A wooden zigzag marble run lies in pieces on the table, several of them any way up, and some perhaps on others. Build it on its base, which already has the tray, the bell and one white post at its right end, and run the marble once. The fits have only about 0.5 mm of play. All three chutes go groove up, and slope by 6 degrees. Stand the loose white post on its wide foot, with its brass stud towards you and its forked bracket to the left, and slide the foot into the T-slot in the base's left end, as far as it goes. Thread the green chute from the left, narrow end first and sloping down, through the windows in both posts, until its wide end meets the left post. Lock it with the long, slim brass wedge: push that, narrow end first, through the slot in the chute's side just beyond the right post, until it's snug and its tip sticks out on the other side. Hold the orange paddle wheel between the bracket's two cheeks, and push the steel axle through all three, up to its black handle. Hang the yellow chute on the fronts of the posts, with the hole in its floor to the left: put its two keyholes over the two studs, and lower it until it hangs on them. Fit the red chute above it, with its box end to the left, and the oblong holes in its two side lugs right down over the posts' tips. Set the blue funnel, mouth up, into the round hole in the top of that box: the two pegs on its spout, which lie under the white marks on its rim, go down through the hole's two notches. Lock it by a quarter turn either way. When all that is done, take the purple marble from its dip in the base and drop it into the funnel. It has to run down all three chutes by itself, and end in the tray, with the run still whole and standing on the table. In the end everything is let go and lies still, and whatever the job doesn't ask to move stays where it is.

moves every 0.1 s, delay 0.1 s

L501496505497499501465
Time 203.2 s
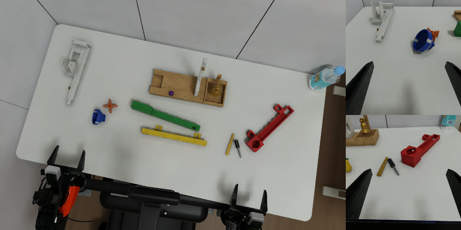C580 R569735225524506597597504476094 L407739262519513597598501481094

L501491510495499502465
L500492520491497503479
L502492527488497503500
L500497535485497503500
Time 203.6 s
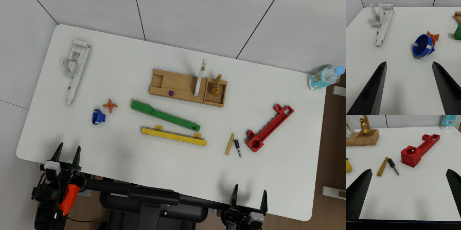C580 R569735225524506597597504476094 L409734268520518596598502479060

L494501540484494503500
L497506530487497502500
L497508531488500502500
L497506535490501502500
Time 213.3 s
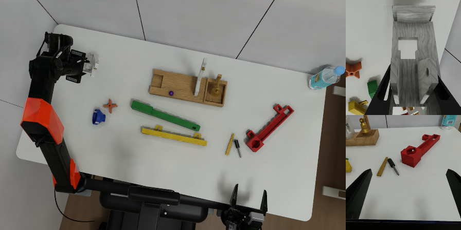C580 R569735225524506597597504476094 L422730337522592532526463589036

L511498493492488489490
L511499492492487489490
L511499492491488489490
L510499491491488489490
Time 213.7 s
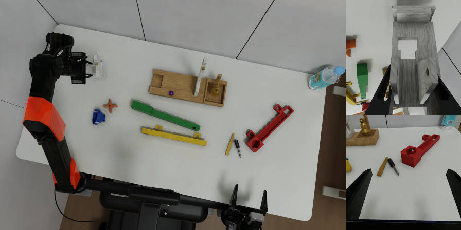C580 R569735225524506597597504476094 L426729334530592526503472596036

L510501493491487489490
L511502494493488490490
L510502494494490491490
L508499494496493493490
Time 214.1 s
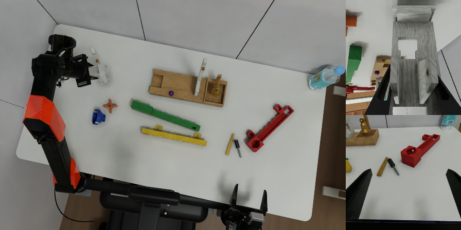C580 R569735225524506597597504476094 L431732331540590519479488597036

L506498495497494495490
L506498495498494495490
L507498495497495494490
L505496496499497496490
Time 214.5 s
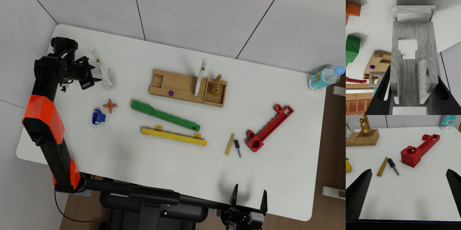C580 R569735225524506597597504476094 L433734330544588517470496595036

L504497497499497497490
L505498496498496496490
L504498496499497496490
L502496497
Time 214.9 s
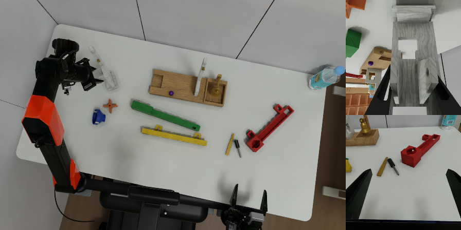C580 R569735225524506597597504476094 L434734329546587517465500594036

L501494498
L501494499
L501495499
L501495499
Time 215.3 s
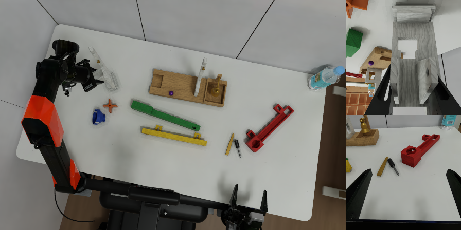C580 R569735225524506597597504476094 L434734329547587517465500594036

L500496500
L500498500
hold
hold
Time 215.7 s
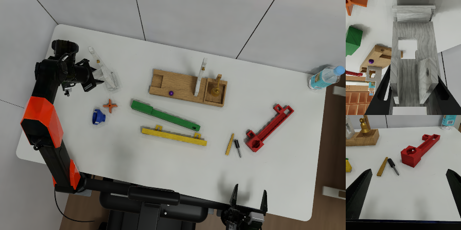C580 R569735225524506597597504476094 L434733328547586518465499594036

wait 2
L500503500
L501506500500501500490
L501506499
L501506500
L501507500
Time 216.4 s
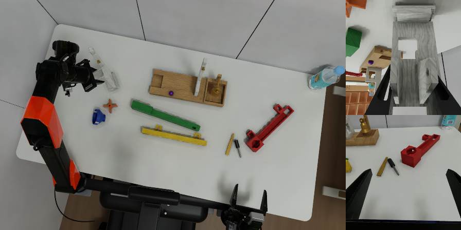C580 R569735225524506597597504476094 L434735329547586518465499594036

L501505499
L501503499
L501501499
hold
